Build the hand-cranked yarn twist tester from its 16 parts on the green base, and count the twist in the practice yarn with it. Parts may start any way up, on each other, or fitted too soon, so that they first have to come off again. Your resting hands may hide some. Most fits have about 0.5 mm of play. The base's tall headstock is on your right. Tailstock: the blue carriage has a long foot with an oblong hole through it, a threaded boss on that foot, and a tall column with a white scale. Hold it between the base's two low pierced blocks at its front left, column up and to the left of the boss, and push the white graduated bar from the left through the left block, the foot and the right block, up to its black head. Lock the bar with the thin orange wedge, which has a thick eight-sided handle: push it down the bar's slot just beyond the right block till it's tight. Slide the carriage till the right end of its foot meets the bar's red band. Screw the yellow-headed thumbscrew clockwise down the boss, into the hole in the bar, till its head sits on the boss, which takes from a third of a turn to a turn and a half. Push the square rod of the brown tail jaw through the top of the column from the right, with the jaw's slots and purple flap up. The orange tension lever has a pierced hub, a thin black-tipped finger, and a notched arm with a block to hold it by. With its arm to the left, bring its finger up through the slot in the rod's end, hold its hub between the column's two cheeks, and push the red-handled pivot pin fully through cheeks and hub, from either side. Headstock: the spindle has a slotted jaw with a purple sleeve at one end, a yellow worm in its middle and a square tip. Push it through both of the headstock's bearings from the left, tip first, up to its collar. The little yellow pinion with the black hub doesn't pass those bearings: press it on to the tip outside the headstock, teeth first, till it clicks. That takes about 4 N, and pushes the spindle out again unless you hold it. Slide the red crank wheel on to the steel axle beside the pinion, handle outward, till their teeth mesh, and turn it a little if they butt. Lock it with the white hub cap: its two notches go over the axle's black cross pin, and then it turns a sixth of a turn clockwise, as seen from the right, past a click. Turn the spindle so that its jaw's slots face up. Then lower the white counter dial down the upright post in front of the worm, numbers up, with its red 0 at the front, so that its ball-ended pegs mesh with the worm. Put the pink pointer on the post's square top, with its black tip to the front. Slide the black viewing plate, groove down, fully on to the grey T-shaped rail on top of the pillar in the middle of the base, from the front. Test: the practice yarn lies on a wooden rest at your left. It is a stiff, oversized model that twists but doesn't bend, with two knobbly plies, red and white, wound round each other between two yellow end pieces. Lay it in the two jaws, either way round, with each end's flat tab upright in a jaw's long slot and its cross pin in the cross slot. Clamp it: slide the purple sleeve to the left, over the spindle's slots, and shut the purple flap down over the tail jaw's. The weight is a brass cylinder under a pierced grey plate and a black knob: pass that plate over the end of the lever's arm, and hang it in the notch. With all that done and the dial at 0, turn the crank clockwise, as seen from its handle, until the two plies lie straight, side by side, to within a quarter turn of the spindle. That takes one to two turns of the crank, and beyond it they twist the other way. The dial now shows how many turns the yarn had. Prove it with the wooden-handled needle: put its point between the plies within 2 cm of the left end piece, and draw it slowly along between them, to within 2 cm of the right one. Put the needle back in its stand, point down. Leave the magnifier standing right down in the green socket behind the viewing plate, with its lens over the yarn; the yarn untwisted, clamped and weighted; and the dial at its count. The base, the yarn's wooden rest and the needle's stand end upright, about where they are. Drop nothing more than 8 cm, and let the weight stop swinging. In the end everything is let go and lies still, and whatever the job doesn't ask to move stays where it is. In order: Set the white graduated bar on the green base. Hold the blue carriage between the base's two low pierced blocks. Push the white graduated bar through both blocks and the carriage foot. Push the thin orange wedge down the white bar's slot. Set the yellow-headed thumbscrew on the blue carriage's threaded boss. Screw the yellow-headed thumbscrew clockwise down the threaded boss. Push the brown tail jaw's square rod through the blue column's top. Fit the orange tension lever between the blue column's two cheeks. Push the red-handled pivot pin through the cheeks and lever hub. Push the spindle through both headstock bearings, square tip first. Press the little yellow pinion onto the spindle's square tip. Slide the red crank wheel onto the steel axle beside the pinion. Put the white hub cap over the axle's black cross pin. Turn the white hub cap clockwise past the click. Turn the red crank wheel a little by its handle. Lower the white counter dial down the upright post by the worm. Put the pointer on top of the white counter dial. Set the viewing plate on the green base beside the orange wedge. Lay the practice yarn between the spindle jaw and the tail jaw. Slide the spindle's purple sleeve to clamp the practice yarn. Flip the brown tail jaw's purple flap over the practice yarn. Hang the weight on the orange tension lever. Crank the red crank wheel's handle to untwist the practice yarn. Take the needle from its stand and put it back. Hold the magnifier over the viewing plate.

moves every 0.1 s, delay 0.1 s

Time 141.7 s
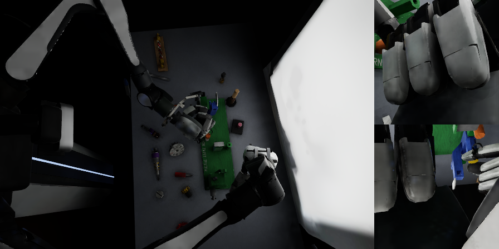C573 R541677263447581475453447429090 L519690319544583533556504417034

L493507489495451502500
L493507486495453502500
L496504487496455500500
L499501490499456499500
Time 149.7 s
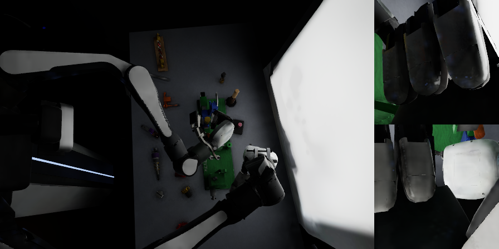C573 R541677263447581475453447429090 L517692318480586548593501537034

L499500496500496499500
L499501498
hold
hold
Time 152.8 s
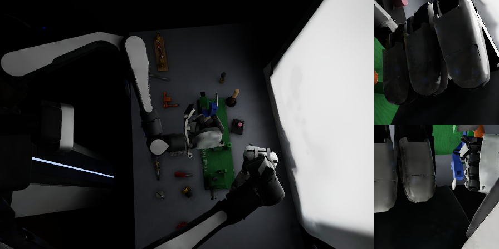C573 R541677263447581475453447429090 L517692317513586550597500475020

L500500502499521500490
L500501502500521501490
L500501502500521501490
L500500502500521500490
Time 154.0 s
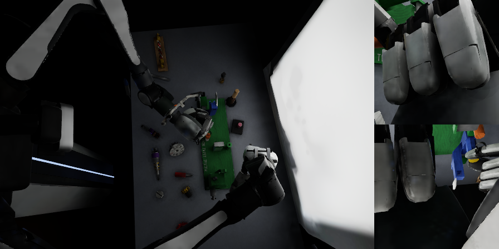C573 R541677263447581475453447429090 L518692317545587521546498411020

hold
L500501502
L500501501
hold
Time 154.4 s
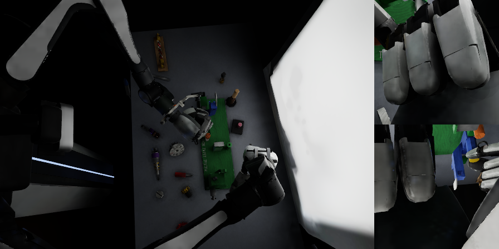C573 R541677263447581475453447429090 L517692316546586521543499410020

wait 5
L500501501500500500524
L499501501500500500524
L500501500500499500518
L501498500500499500511
L501498499500500499508
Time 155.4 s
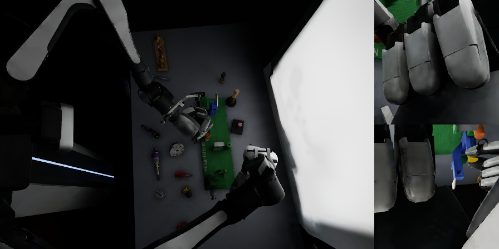C573 R541677263447581475453447429090 L517693317545587522544500410031

L501498499500500499506
L501499500500500500505
hold
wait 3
L500500501501482500500
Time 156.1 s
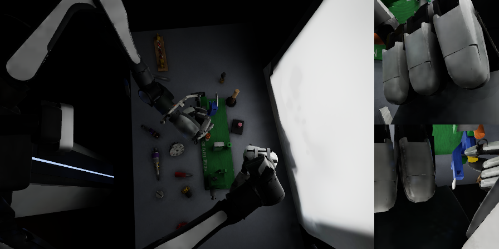C573 R541677263447581475453447429090 L517693317545587522544500410034

L500499502502464500500
L494504494497454502500
L491508489496450503500
L491509487496450503500
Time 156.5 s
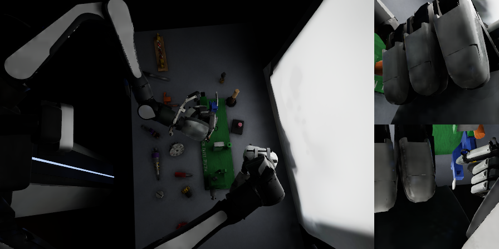C573 R541677263447581475453447429090 L519691321533584543578501438034

L494506484496454501500
L498502487498456499500
L499500490499455499500
L499500492500455499500
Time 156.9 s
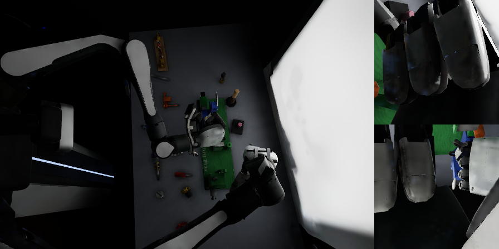C573 R541677263447581475453447429090 L517693319499586551600502498034

L500500493501455499500
L500500494501472499500
L499500495500486499500
L498500497500495500500
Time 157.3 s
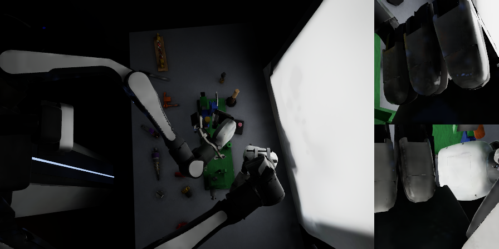C573 R541677263447581475453447429090 L517692318478586546590501543034

L498501498
hold
hold
hold
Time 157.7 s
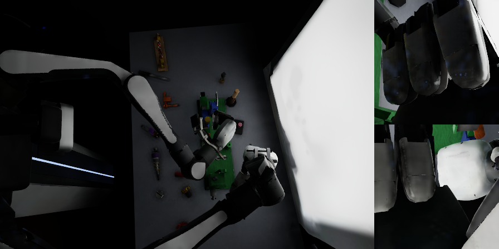C573 R541677263447581475453447429090 L517693317477586545589501545034

L500500500500500500464
L500500500500500500464
L500501500500500500479
L500500500500500500484
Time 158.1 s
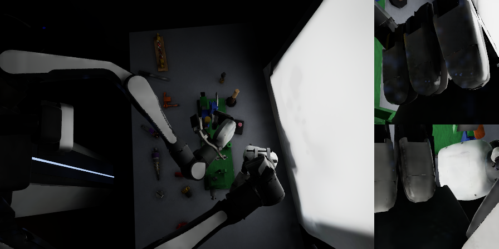C573 R541677263447581475453447429091 L517693317476586545589501545020

L500500500500501500484
L500500500500501500484
hold
hold
hold
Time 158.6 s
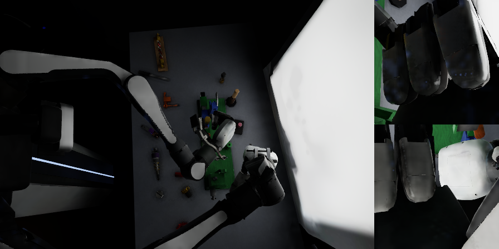C573 R541677263447581475453447429091 L517693317476586545589501545020

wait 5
L501500500500508500490
L501500500500516500490
L501501500500520500490
L501501501500521500490
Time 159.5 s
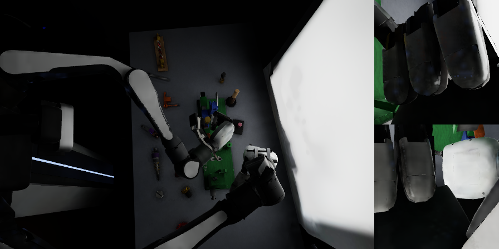C573 R541677263447581475453447429091 L517693317483586549594501533020

L501500502500522500490
L500500501499522500490
L500501501499521500490
L500501502500521501490
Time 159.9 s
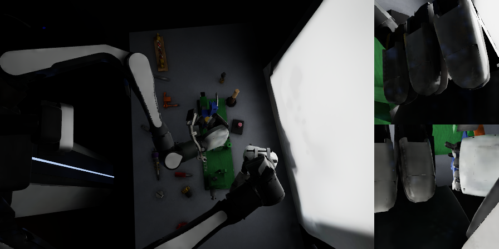C573 R541677263447581475453447429091 L517693317498586552600500504020

L500501502500521501490
L500501502500521501490
L500501502500521500490
L500501502499521501490
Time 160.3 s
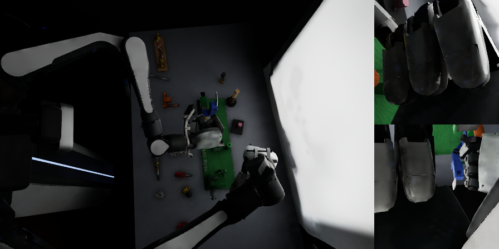C573 R541677263447581475453447429091 L517693317512585550597500476020

L500501502499521501490
L500501502500521501490
L500501503500521501490
L500501503500521501490
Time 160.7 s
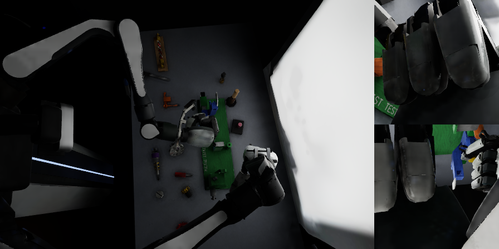C573 R541677263447581475453447429091 L517693317526586544586499450020

L500501503501521500490
L500501503502521500490
L500501503502521501490
L500501503502521501490
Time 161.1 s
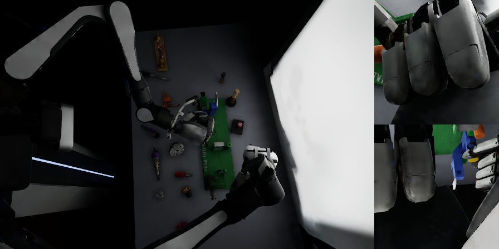C573 R541677263447581475453447429091 L518693317538586534569498427020

L499500503503521501490
L499500503503521500490
L500500503503513500490
L500501503503505499490
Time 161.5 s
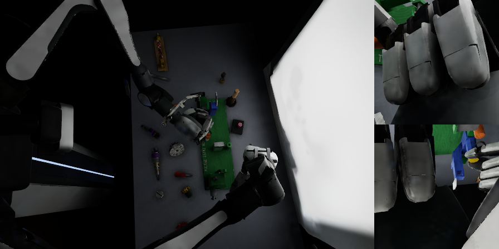C573 R541677263447581475453447429091 L518693317545587522547499412020

L500501502
L499501502
L500501502
L500501501
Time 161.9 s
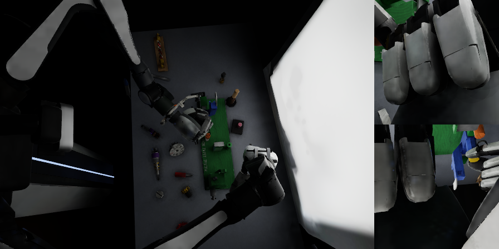C573 R541677263447581475453447429091 L517693316546586522544499410020

hold
L500501501
L500501501
L499501501501500501524
L499501501501500501524
L499501501500499501518
L501498499499499499511
L501498498499500499507
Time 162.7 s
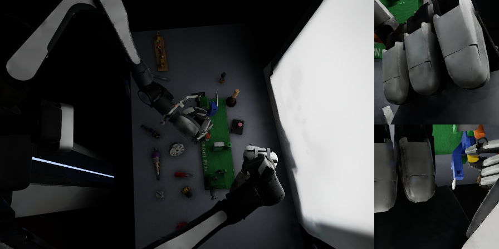C573 R541677263447581475453447429091 L517694317544587523544501410032

L501499499500500500505
L501499500500500500505
hold
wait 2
L500499501501482499500
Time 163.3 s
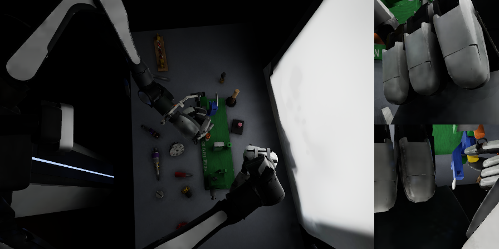C573 R541677263447581475453447429091 L517693317545586523545501410034

L501499502502464499500
L495504493496454502500
L491507488495451503500
L491508484495452503500
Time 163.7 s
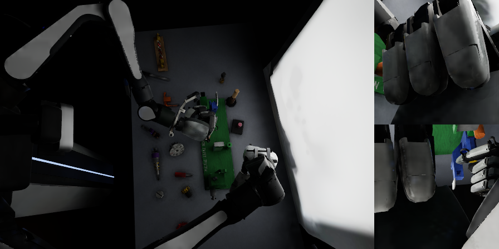C573 R541677263447581475453447429091 L518691321532584544580502440035

L495505485497455501500
L498502488498456499500
L499501491499456498500
L500500492500455499500
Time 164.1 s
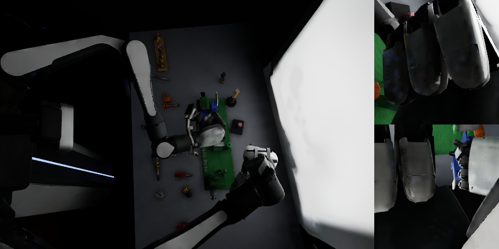C573 R541677263447581475453447429091 L517693319499586551600502499035

L500500493501455499500
L500500493500472499500
L499500495500486499500
L499500496500495500500
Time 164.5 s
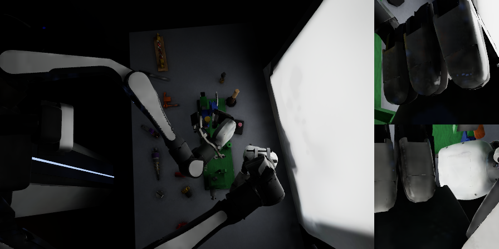C573 R541677263447581475453447429091 L517692318477586546590501544035

L499501498
hold
hold
hold
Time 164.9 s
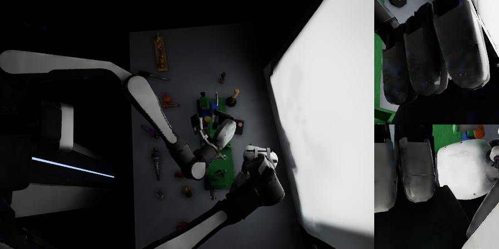C573 R541677263447581475453447429091 L517693317476586545589501545035

L500500500500500500463
L500500500500500500463
L500501499500500500479
L500500500500500499483
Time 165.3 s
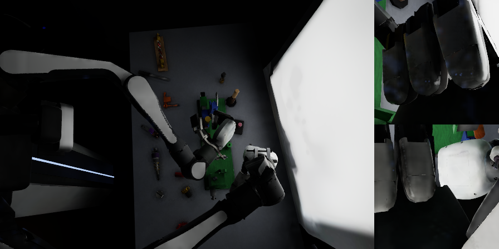C573 R541677263447581475453447429091 L516693317476586545589501545021

L500500500500501500483
L501499500500501500483
L500500499
hold
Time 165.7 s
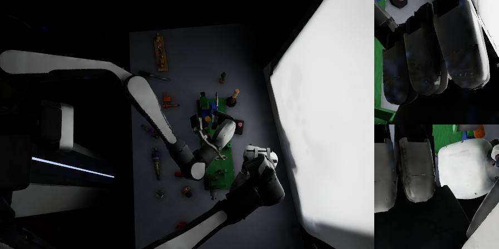C573 R541677263447581475453447429091 L516693317476586546589501545021

hold
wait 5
L500500500500508500490
L500500500500516500490
L500501500500520500490
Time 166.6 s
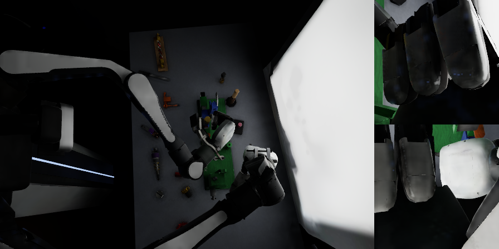C573 R541677263447581475453447429091 L516693317479586547592501539021

L500501502500521500490
L500500502500521500490
L500500501500521501490
L501500501500521501490
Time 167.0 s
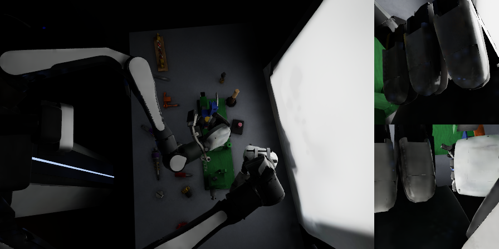C573 R541677263447581475453447429091 L517693317494586551599500512021

L500500501500521500490
L500501501500521499490
L500500500500500500490
L500500500500500500490
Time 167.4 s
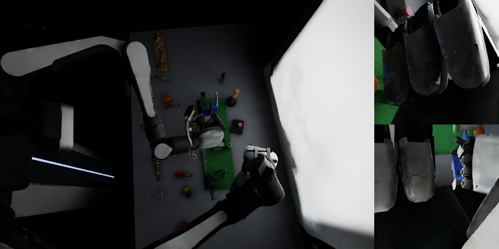C573 R541677263447581475453447429091 L517693318506585552599500489020

L500501498
L499501498500503500490
hold
hold
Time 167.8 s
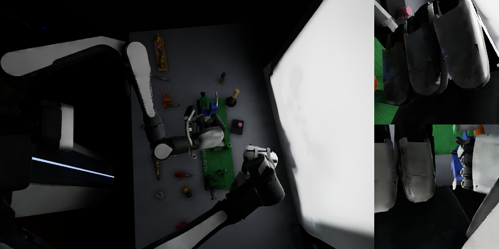C573 R541677263447581475453447429091 L517693318506585552599500489020

hold
L500500500500501500524
L500500500500501500524
L500500500500500500518
L500500501500500500511
L500500501500500500508
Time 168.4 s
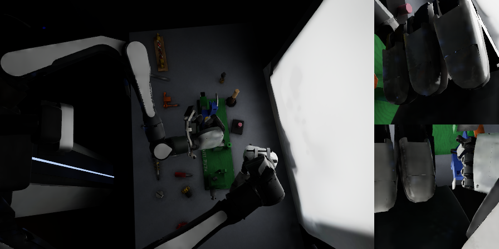C573 R541677263447581475453447429091 L517693317507586551599500487031

L500500501500500500506
L500500501500499500505
hold
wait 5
R500500500500500500460 L500489496
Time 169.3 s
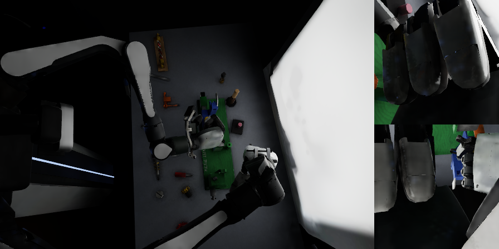C573 R541677263447581475453447429091 L517693317506586551599500487034

R500500500500500500460 L499479493
R500500500500500500462 L502467491
R500500500500500500478 L503461493
R500500500500500500489 L510455506
